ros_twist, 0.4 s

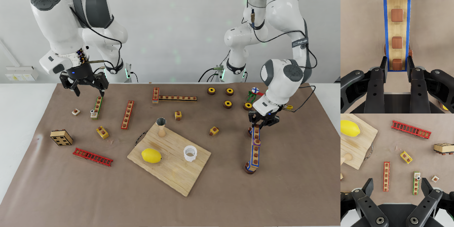R 549 -337 340, 0 -1 -100, -2 -100 1, 87. L 526 384 85, 1 -1 -100, -29 -96 1, 31. Camera 1043 -50 897, -59 1 -81, 1 100 1

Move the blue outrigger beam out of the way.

right_twist: {linear: {x: 0.000, y: 0.000, z: 0.000}, angular: {x: 0.00, y: 0.00, z: 0.00}}
right_gripper: {position: 0.087}
left_twist: {linear: {x: 0.000, y: -0.001, z: -0.011}, angular: {x: 0.00, y: 0.00, z: 0.00}}
left_gripper: {position: 0.000}
